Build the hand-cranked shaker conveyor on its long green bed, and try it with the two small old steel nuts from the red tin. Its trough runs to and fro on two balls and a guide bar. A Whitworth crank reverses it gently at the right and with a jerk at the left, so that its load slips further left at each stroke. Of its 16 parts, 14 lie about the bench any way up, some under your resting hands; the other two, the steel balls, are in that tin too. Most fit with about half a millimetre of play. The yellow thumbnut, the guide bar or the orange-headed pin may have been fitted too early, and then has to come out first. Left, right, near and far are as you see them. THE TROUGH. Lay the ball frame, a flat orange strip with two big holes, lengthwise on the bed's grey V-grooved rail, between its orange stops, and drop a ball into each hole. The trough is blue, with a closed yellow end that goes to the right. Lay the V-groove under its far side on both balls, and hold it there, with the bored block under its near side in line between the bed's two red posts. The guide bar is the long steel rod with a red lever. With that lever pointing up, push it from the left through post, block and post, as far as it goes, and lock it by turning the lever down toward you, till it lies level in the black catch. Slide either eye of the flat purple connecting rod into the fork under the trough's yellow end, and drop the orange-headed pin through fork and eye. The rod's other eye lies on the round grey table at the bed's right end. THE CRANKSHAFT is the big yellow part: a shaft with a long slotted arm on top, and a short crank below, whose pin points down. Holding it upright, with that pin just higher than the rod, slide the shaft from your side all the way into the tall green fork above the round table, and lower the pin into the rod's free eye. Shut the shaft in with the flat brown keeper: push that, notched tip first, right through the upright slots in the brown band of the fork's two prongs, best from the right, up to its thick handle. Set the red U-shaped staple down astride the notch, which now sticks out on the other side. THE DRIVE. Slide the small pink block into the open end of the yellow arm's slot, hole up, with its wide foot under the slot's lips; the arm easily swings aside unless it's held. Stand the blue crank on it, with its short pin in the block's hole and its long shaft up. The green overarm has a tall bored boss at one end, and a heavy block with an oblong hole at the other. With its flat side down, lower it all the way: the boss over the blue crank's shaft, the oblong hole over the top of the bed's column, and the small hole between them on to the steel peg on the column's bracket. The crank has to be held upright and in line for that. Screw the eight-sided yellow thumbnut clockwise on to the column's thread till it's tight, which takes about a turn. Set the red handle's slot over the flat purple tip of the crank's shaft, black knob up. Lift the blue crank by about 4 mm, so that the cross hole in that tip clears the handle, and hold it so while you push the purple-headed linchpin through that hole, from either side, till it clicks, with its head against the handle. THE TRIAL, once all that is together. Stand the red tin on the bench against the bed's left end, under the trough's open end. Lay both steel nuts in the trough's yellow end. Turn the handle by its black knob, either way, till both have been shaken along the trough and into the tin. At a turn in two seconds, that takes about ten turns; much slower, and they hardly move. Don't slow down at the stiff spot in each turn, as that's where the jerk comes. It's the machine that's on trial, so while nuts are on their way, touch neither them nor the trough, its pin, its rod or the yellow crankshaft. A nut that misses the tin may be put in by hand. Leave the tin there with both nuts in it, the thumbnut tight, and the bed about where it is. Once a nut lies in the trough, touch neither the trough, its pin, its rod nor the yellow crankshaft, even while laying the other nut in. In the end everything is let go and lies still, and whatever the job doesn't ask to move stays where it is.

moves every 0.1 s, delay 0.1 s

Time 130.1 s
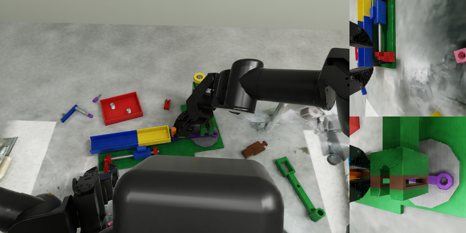C555 R504701374451587491519500402016e586603326 L452690336487572568402501480034e385607291

R500503500
R500503500
R499502500
R500502500
hold
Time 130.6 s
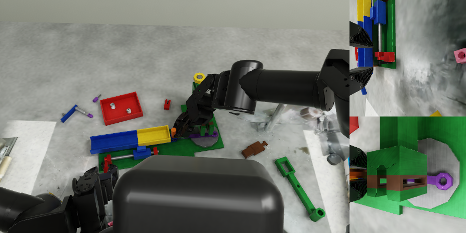C555 R504702374451587491519500402016e586603326 L452690336487572568402501480034e385607291

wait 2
R500500500500501500521
R500500500500501500521
R500500499500500500518
R500500499500500500507
hold
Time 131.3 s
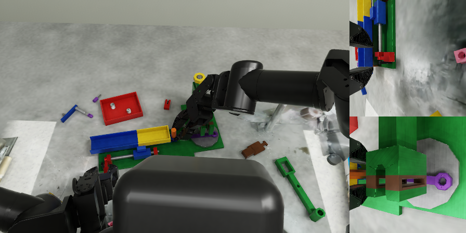C555 R504702374451587491518501402034e587603326 L452690336487572568402501480034e385607291

hold
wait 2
R505490501
R510480502
R511466504
R508457503
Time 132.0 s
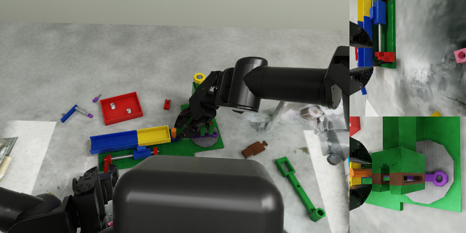C555 R507698373452587491518500402035e589600325 L452690336487572568402501480034e385607291

R502452503
R500454503
R499472502
R499489502
hold
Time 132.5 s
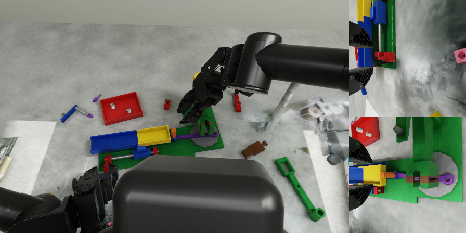C555 R508680375451587492518501402035e593590323 L452690336487572568402501480034e385607290

hold
L500488500500500500514
L500475500500500500514
L501464501501500500510
L501459501
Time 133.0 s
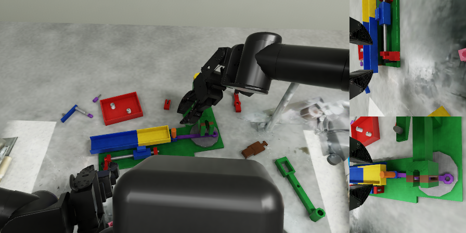C555 R508680374451587492518501402035e593590323 L451685336486572568402500480045e383605286

L502457502e488499461
L502456503e490505463
L502470505
L502486505
L500498501
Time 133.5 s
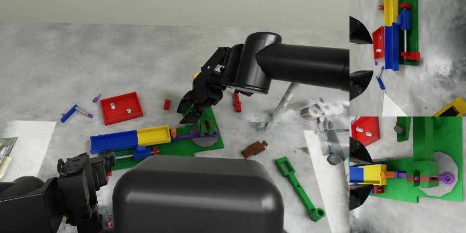C555 R508680374451587492518501402035e593590323 L452668336486572568402500480047e379604273

hold
hold
L501502499499501501500e500500500
L502507496497505504500e501497506
L503516492493510509500e503491514
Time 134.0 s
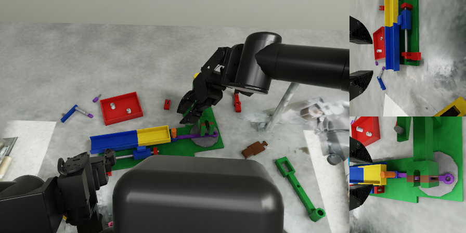C555 R508680374451587492518501402035e593590323 L452669336487572568402499482047e379604274

L502523490491514514500e506487524
L501528487489518517500e510484532
L499534481486522520500e514482537
L496535478484526523500e519482542
L493534475482528525500e524483546
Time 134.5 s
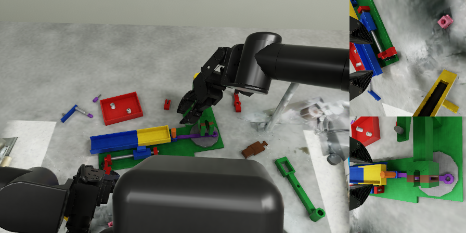C555 R508680374451587492518501402035e593590323 L452682328484580558406470516047e385597288

L489531474481530525500e531484548
L486527473480531525500e536486548
L482521473480532526500e542489548
L481515475479532526500e547493546
L481509478479532525500e551497542
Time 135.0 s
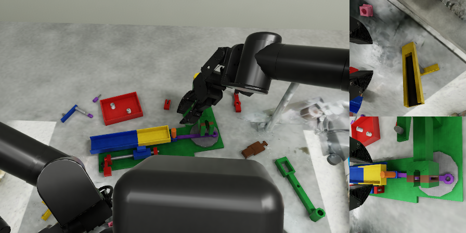C555 R508680374451587492518501402035e593590323 L445696313471587540452451573047e402590311

L483504483480531523500e553500537
L485499486481529522500e554503532
L488495490482527521500e554505526
L492492493483525519500e551507521
L495491495485522516500e546507515
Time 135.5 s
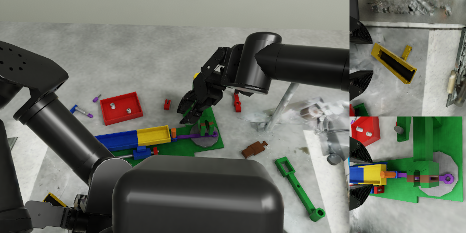C555 R508680374451587492518501402035e593590323 L436695305453583530515474595047e429590327

L498491497487519514500e540507511
L499492498489515511500e533507507
L501495500492511508500e525505504
L501497500496506505500e515504502
L501499500499503502500e506503501
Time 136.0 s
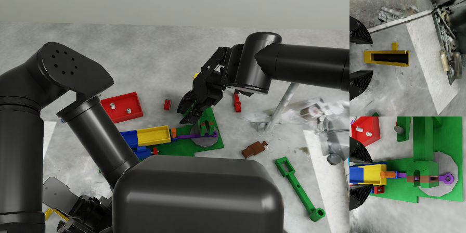C555 R508680374451587492518501402035e593590323 L434690304444577529544499590047e446592331

hold
hold
hold
hold
L491505504
L483510508
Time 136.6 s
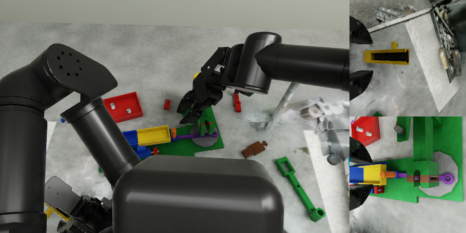C555 R508680374451587492518501402035e593590323 L434691305444577530546499589047e445594331

L479515508
L480517507
L485515505
L489512503
L494507501499499500471
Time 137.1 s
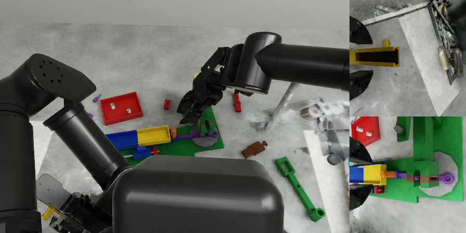C555 R508680374451587492518501402035e593590323 L426698309444577530546499589047e437599330

L497502500499499500471
L501500501500500500478e503496501
L501500501500500500489e505496501
L501500501500500499489
L500500501501500499489
